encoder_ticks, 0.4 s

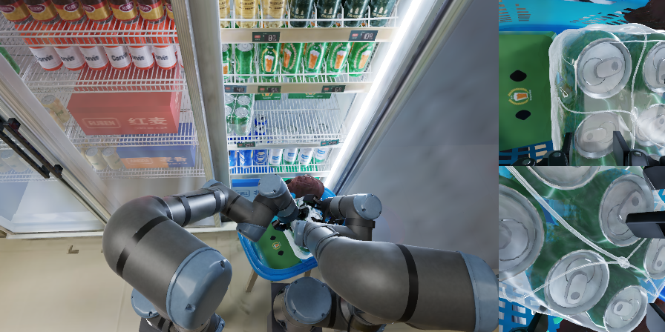R joints -96 -87 -154 -9 110 -156, 344 -287 -50, 36 31 -88, 36 82 44, 88. L joints -122 -97 -132 -29 71 -60, 272 -216 -37, -1 -37 -93, 43 -84 33, 41. Camera -135 -36 984, 54 0 -84, 3 -100 2
954,1055,298,1947,3301,271,88,661,940,542,1720,2861,1370,41

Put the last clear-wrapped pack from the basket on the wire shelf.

1011,1090,264,1955,3300,328,88,688,987,496,1719,2849,1398,40
